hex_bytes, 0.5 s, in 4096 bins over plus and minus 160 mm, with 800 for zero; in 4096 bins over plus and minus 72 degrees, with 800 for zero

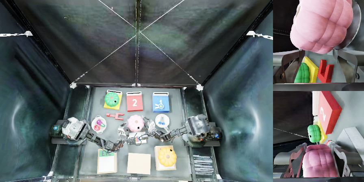R 61 1140 320, -68 25 69, 10 96 -26, 53. L -54 1140 272, 42 40 82, 13 86 -49, 52. Camera 1244, 1 90 44, 100 -1 0

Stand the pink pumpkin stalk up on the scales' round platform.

7F488980780180D80333C7EE86E82E8078017FC3E1
